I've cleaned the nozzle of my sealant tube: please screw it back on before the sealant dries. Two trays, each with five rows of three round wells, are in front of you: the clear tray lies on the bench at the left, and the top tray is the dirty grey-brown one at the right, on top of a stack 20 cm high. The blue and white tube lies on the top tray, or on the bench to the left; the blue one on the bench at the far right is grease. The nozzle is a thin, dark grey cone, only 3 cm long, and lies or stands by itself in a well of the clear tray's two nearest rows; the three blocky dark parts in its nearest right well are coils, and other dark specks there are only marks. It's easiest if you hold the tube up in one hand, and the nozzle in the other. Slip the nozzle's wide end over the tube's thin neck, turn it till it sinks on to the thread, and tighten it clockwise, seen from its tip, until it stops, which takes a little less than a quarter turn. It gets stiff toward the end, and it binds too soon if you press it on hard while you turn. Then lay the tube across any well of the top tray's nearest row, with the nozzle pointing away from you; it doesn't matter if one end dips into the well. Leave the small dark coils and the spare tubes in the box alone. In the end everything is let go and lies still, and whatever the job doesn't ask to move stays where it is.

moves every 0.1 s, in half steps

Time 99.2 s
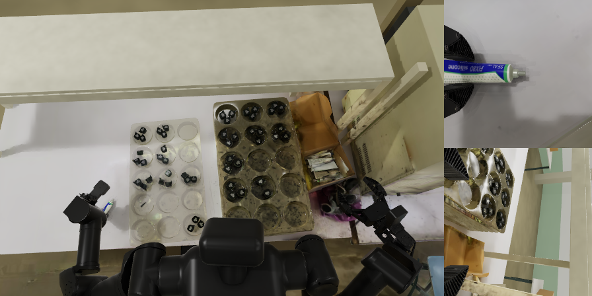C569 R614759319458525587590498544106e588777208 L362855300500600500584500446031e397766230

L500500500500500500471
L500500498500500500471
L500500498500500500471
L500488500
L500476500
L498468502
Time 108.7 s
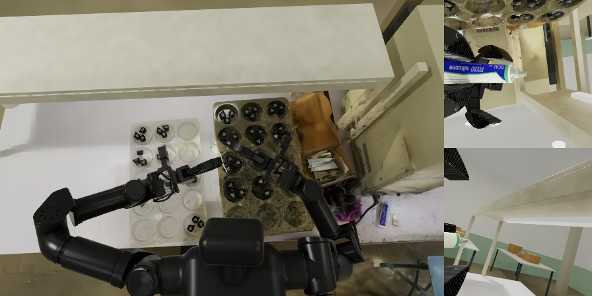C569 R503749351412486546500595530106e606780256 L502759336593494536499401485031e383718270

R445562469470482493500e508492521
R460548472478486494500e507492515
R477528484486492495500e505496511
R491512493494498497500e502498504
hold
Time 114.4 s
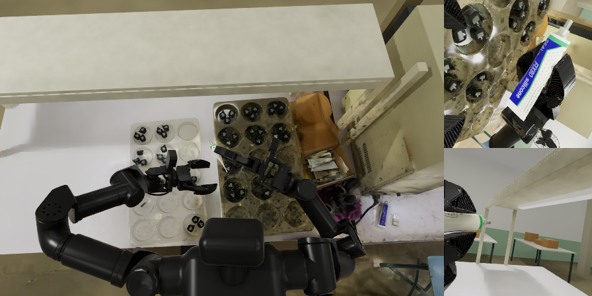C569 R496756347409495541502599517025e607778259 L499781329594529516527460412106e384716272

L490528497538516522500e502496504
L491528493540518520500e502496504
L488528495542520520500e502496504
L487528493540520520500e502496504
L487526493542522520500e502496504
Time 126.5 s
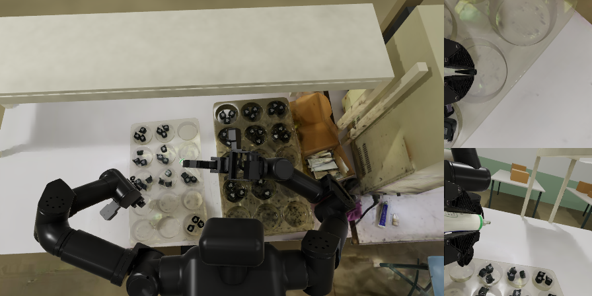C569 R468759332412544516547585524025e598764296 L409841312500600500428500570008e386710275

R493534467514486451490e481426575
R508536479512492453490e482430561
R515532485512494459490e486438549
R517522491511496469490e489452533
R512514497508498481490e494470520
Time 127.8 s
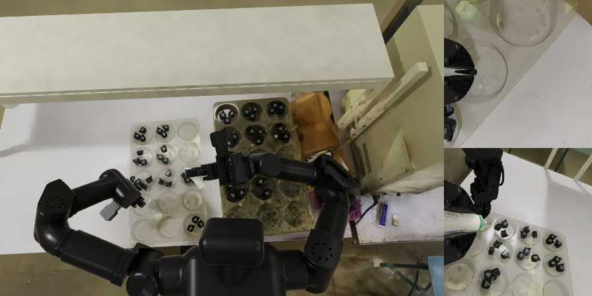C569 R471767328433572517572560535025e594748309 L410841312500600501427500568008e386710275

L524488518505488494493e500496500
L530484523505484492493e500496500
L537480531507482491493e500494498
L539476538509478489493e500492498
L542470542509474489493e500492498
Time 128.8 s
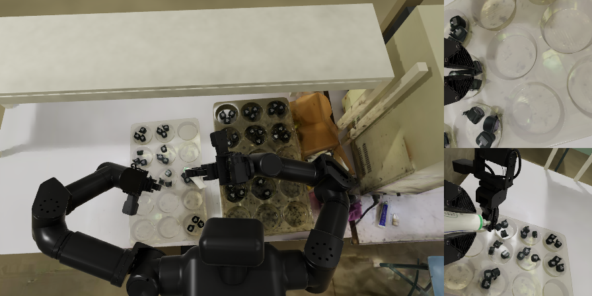C569 R471767328433572516572560535025e594748309 L431826328516598513404512526008e386706274

L539444554503462488493e500488498
L537440554503460488493e500488498
L536438551499458486493e500488496
L536436543497460486493e500488496
L532436541495460486493e500488496
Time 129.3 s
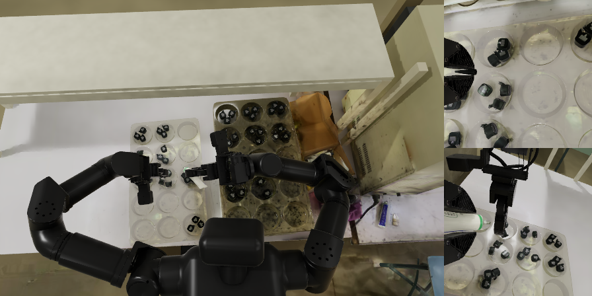C569 R471767328433572516572560535025e594748309 L441812339522596518403524490008e386703274

L531436533491462485493e500488496
L530436529489464485493e500490498
L528434527489464485493e500490496
L526436520487468487493e500490496
L527436512483472486493e500490498
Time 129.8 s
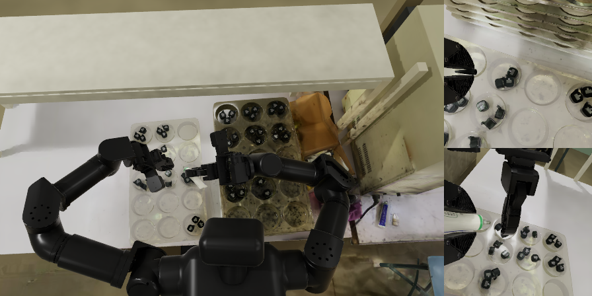C569 R471767328433572516572560535025e594748309 L448798343529595514414532460008e386701273

L527438509483474484493e502490498
L526440506485476485493e500490496
L524444502483478486493e500490496
L524448498483482486493e500492498
L522452498485484489493e500494498
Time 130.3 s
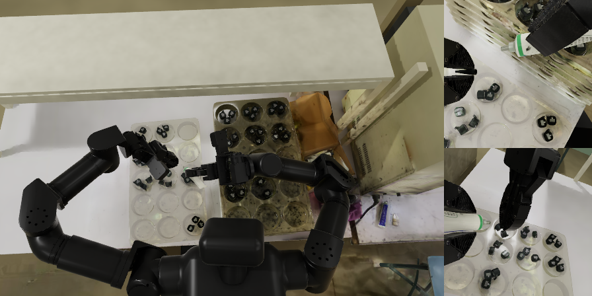C569 R471767328433572516572560535025e594748309 L456782341540591504431533436008e386699272

L518456498487488491493e500494498
L518462498489490491493e500494498
L514470499491492493493e500496498
L508478499494494495493e500496498
L504486502e500498498
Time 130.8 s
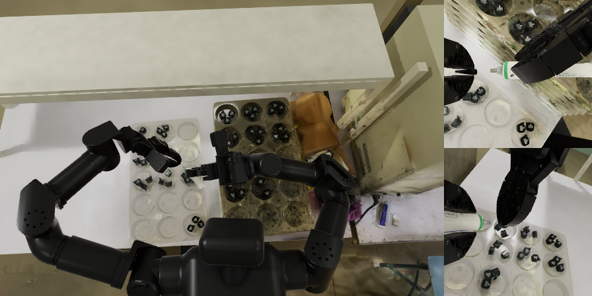C569 R471767328433572516572560535025e594748309 L459775340546589499437532429008e386698272

L500494502e500498500
hold
hold
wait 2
L507500495498500498493e500500500
L517498486e498500496
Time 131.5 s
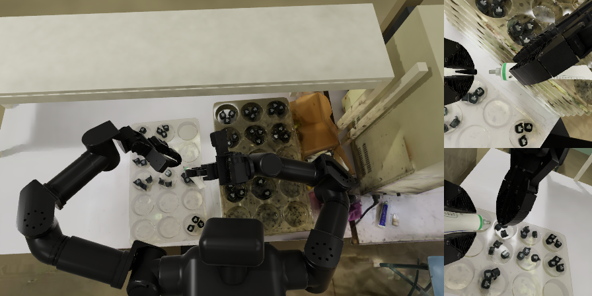C569 R471767328433572516572560535025e594748309 L460774339547588498438531428008e386697271

L520498484e498498496
L513496491e498498496
L502498498
hold
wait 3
L502498498
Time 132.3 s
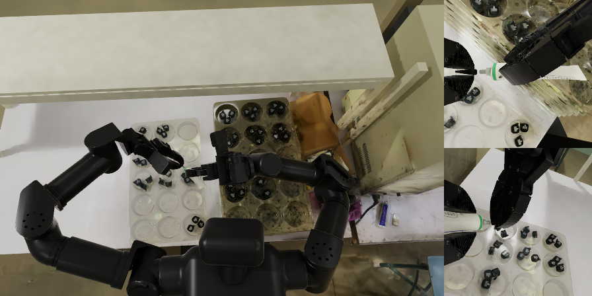C569 R471767328433572516572560535025e594748309 L462774338547588498438532428008e386697271

L504496496
L504496496
L504496496
L505496494
L505496494
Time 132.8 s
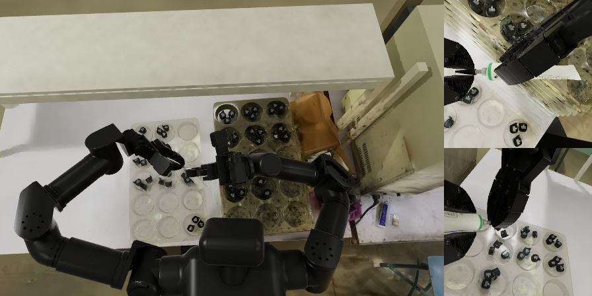C569 R471767328433572516572560535025e594748309 L463773337547588498438532428008e386697270

L504498496
L504498496
L504498496
L504498496
L504498496
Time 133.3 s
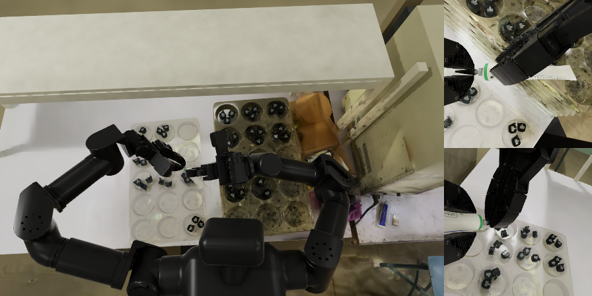C569 R471767328433572516572560535025e594748309 L464773336547588498438532428008e386697270

L504496496
L505496494
L505496494
L505498494
L507498495
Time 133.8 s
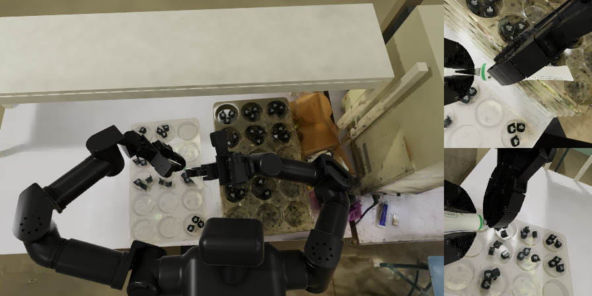C569 R471767328433572516572560535025e594748309 L464772335546589499438531428008e385698269

L507498495
L505498494
L505498494
L505498494
L504498496
L504498496
L504498496
L504498496
L504498496
L504498496
L504498496
L504498496
L504498496
L504498498
R500502502493504507490 L504498498509494489493
R500502502489506513490 L504498498518490478493
R500502498484508517490 L504500496520488474493
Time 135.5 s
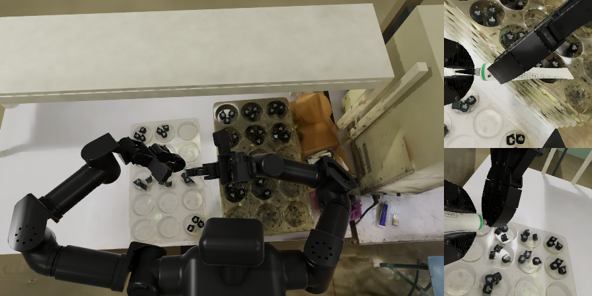C569 R471767328429569515569565530025e596750307 L464772336554584509445543428008e382704262

R500502498484508517490 L506498497520488474493
R500502498485508515490 L504498496522488474493
R498502498485508515490 L505498494523488472493
R500502498486508517490 L505498494523488472493
R500504498484508517490 L507500495522488474493
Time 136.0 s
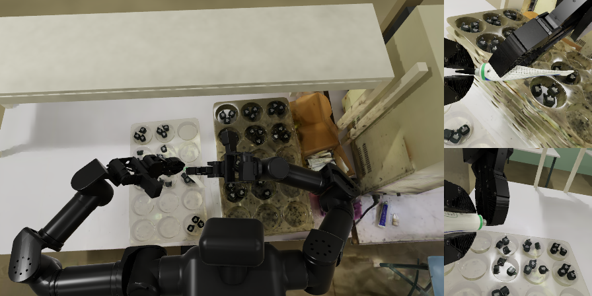C569 R471766329422561512562576519025e600755302 L465772336568567529464566434008e378721245

R500504496485508515490 L507502495520488474493
R500504496485508515490 L505500494520488474493
R500504496485508515490 L505502494520488474493
R500504496485508515490 L505502494520488474493
R500504496485506515490 L505502494520488474493
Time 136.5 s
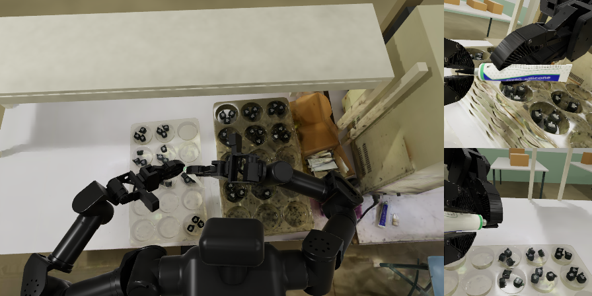C569 R471766329414550512551586503025e604759296 L465771336576540551490585448008e382738228

R500504496484506517490 L505502494522488474493
R498506496484508517490 L502504496522488474493
R499506494485508515490 L503506494520490474493
R501506494485508515490 L505504494520490476493
R500504496485508515490 L504504496520488476493
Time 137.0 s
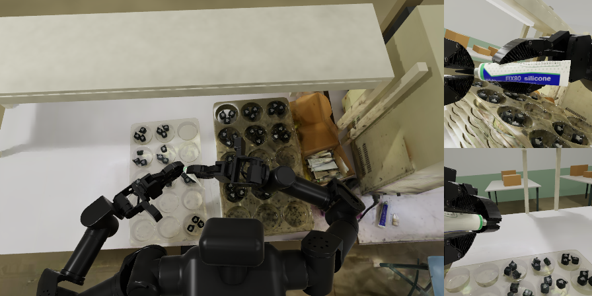C569 R471766329409539512538592490025e607764290 L465771336575510565515593467008e388748220

R500506496483508514490 L504504496520488474493
R500504496485506515490 L504504496520490474493
R500506496485506515490 L504504496520490474493
R500506496485508515490 L504504498520488476493
R500508498483508514490 L506506499520488476493
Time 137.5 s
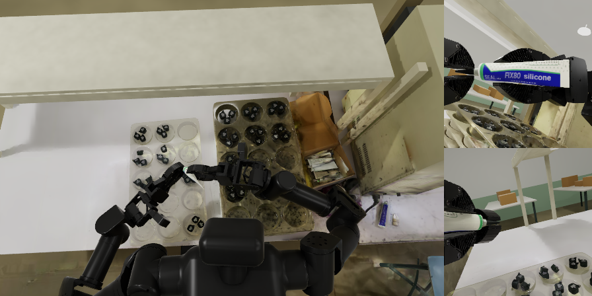C569 R471766328405528514524594476025e608767284 L465771336566480572539591489008e398761216

R500506498483508514490 L506504499522488474493
R500506498485508515490 L504506498522488474493
R502506498485508515490 L504506498520488476493
R502506498485508515490 L506506501520490476494
R502506500485508515490 L506506501522488476494
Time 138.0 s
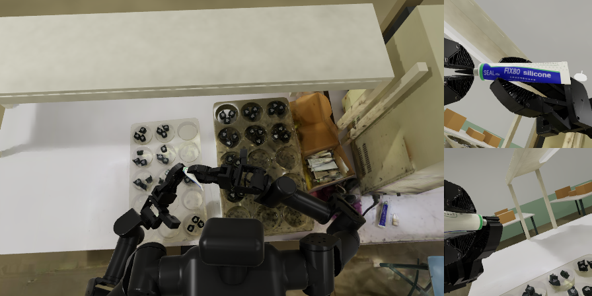C569 R471766328403517517509593464025e609771278 L465770336550451571559580513008e411775218

R500508500483508514490 L504508502522488476494
R500508500483508514490 L504508502520488476494
R500508500485508515490 L504508502520488476494
R502508500485508515490 L506508503520488476494
R502506500489506509490 L506508505511494487494
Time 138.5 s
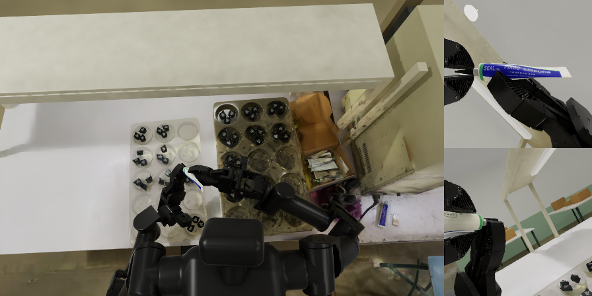C569 R471767328403506522495588453025e608774272 L465770335530429564572561534008e423784224

R500506500494502501490 L506506505
R498504498 L504504500
R498504498 L504506500
R498504498 L504506500
R498504498 L504506500
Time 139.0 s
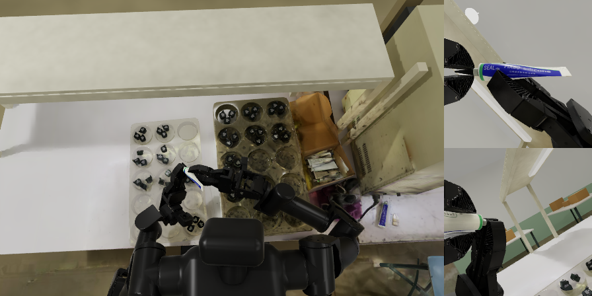C569 R471767328403506523494587452025e608774272 L465770336529429564572560534008e424785225

L504504500
L504504500
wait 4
L502500500500500500540
L502500500500500500540
L500500500500500500540
R502496502 L496500502500498500523
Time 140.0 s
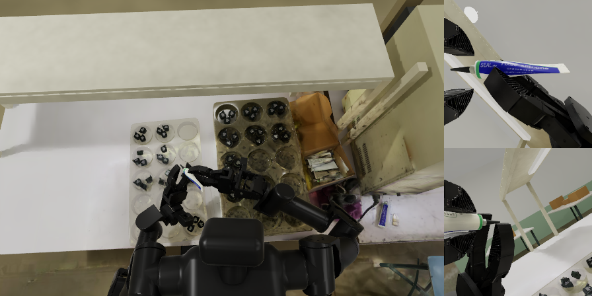C569 R471768328403507522495587451025e608774272 L466771336530429564572561534047e425785225

R502496502 L496500502500498500511
R502496502 L496500502500498500505
L496500500
hold
hold
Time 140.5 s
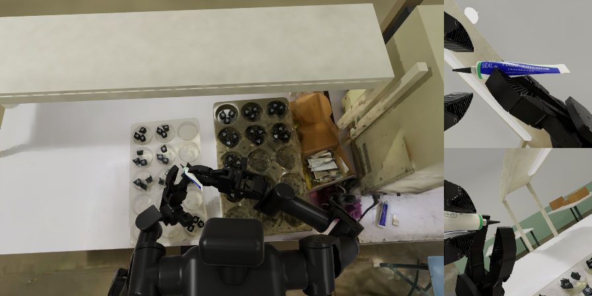C569 R471767328403507522495587451025e609773272 L465771336530429564572561534055e425785225

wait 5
R508500501504502496490e510492501
R530498503517502486490e534470507
R558494507533504469490e563438516
R583484512546508458490e585406516
R598466509554508453490e594382508
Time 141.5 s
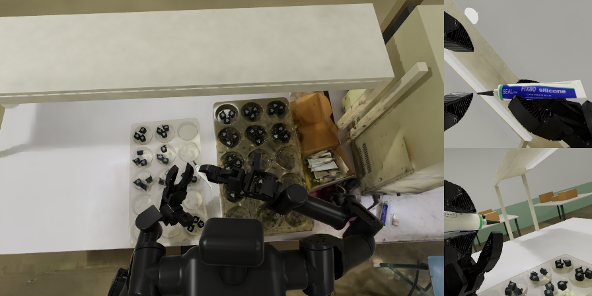C569 R485766330407522530515595474025e621760273 L465771336530429564572561534055e425785225

R604454505554510453490e589368494
R600440503554512457490e576366479
R585438496547512464490e559378469
R563446492537510473490e541402468
R539464491522506484490e522440476
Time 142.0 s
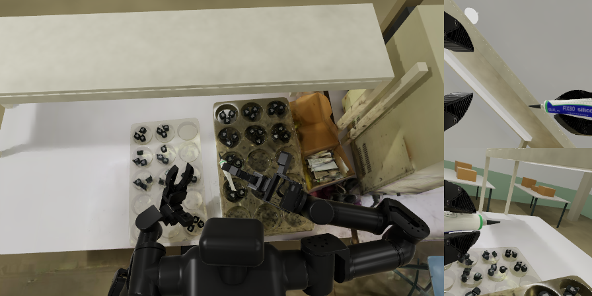C569 R505753329420534550543590508025e637732268 L465771336530429564572561534055e425785225

R516484497509504493490e509476489
R504496502
hold
hold
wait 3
R504504502e502496496
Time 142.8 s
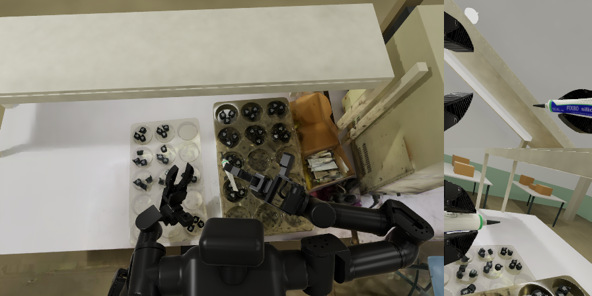C569 R506752329422534552545589510025e638730267 L465771336530429564572561534055e425785225

R512514505502502496490e503492492
R525532510503506488490e505486488
R539550514503508484490e508480483
R553558515506510480490e510474475
R567568516506512476490e511470469
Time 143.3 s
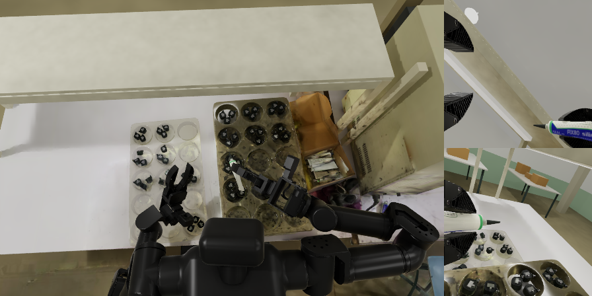C569 R515760332429540558556582512025e639725263 L465771336530429564572561534055e425785225

R575576511507514472490e511468467
R586580506509514471490e509464463
R595580497509514469490e508458457
R603578489507514466490e506456452
R606570482507514466490e505454448
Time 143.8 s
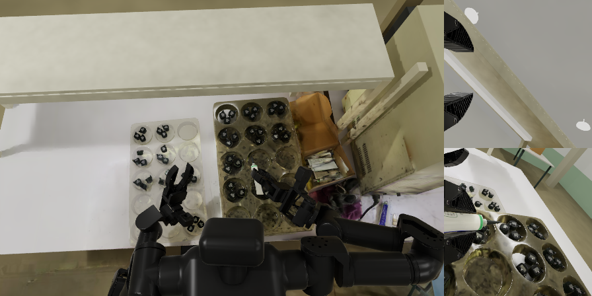C569 R537777332448549570577563513025e641716253 L465771336530429564572561534055e425785225

R608558478509512467490e501452446
R605552467507510466490e497450445
R602544461507510466490e495450445
R595534454507510468490e491452447
R587528448507508472490e487452447
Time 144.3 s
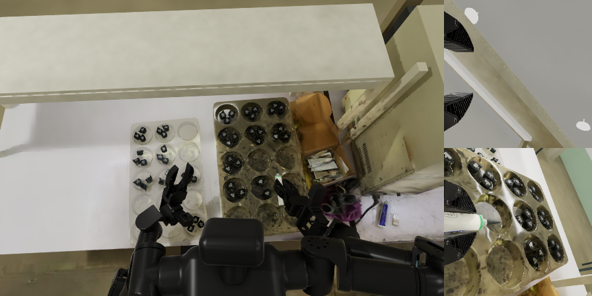C569 R560786324468553578592537512025e640704240 L465771336530429564572561534055e425785225

R577520447504506474490e485452448
R569514446502506476490e482454450
R557506449504504480490e480460456
R545504452503504484490e482466460
R538504457501504486490e483472466
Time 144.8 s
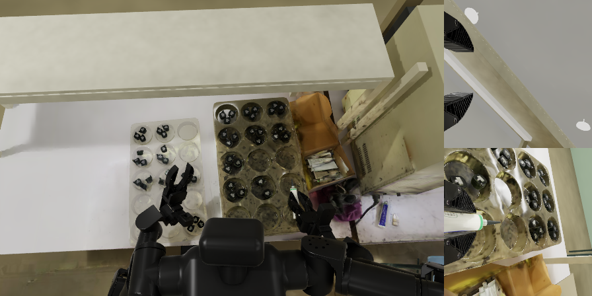C569 R573787312480554582597520511025e636694229 L465771336530429564572561534055e425785225

R529502465501504488490e484476472
R522500474501502490490e488482481
R513502485e493488489
R509502493e496494496
R504502496
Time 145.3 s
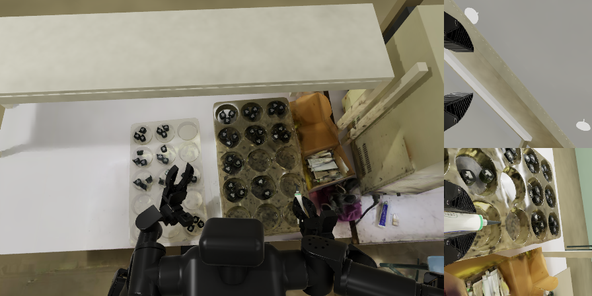C569 R576787308483554582598515510025e634691225 L465771336530429564572561534055e425785225

R504502498
R504502498
R504504498
R502502498
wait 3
R497510494496500500490
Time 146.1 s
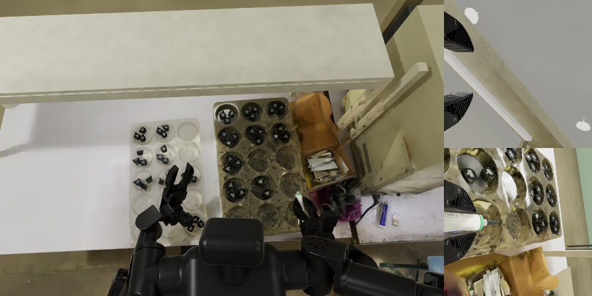C569 R577787307484554582598514510025e634691225 L465771336530429564572561534055e425785225

R495522488492498499490
R493520489494498499490
R493518489494498499490
R493524487492498499490
R495520489494498499490
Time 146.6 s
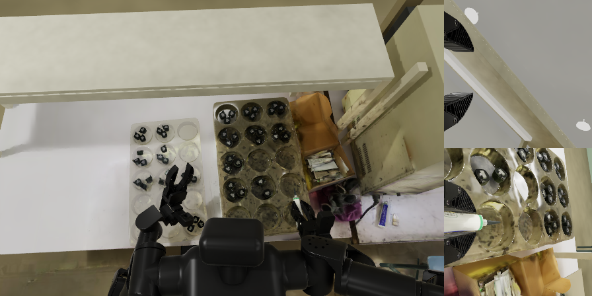C569 R575792304483560579598514510025e635692227 L465771336530429564572561534055e425785225

R498512496
R500510498e508508519
R500510500e508510521
R498510500
R500510500
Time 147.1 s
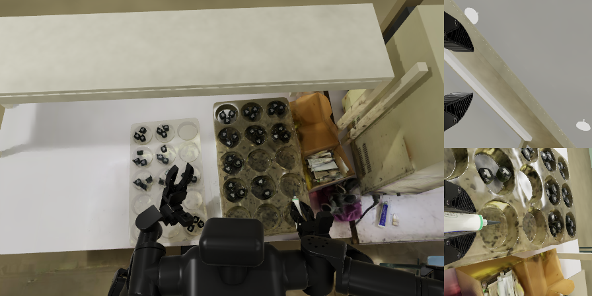C569 R575795304483560578598514511025e636694230 L465771336530429564572561534055e425785225

R500510500
R498506500500500500522
R498502502500500500522
R498500502500500500520
R498500500500500502509
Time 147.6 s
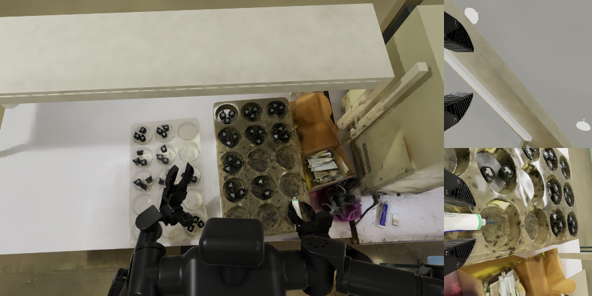C569 R575796304483560578598514510045e637696231 L465771336530429564572561534055e425785225

R498498500
R500500500
hold
hold
R500488498
R503476494
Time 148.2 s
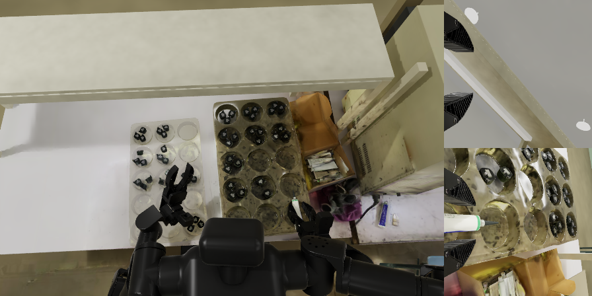C569 R575794303483560578598515510046e636694230 L465771336530429564572561534055e425785225

R503470492
R501480494
R499478494e489472505
R499472494e485462507
R501472490
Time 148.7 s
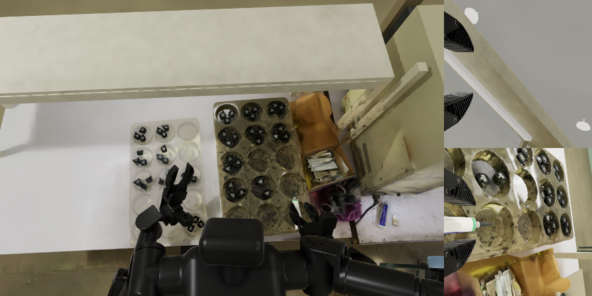C569 R576788302483560578598515510046e632685229 L465771336530429564572561534055e425785225

R501480494
R501480494
R501474494
R501470492
R501478494e484468519
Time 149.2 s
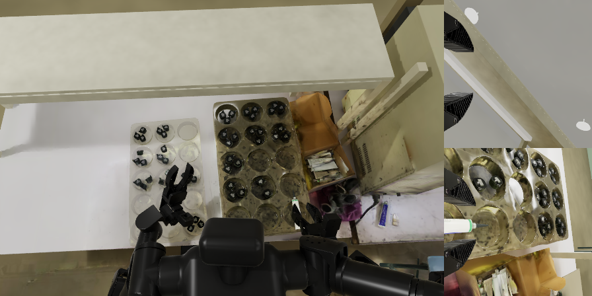C569 R576782300483560578598515510046e627676228 L465771336530429564572561534055e425785225

R500490496e496486520
hold
hold
hold
hold
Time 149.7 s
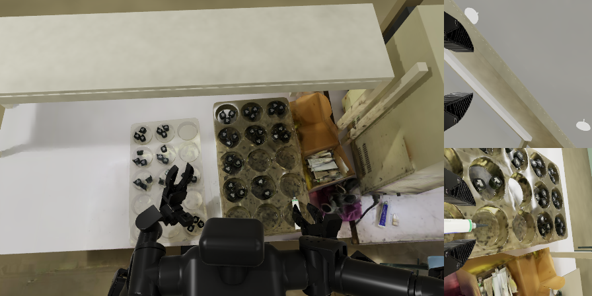C569 R576781300483560578598515510046e627675230 L465771336530429564572561534055e425785225

hold
hold
hold
hold
hold
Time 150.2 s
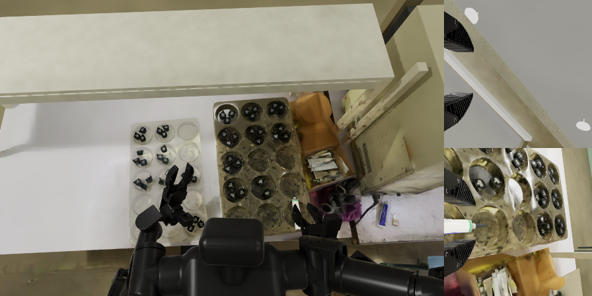C569 R576781300483560578598515510046e627675230 L465771336530429564572561534055e425785225

hold
hold
hold
hold
hold
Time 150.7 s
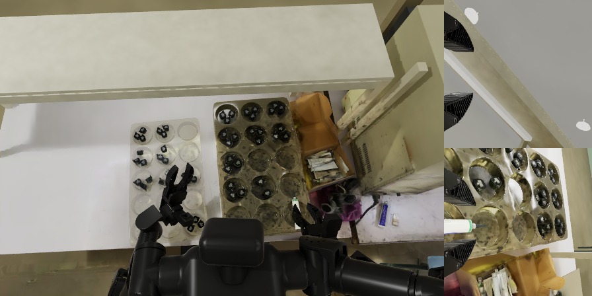C569 R576781300483560578598515510046e627675230 L465771336530429564572561534055e425785225

done
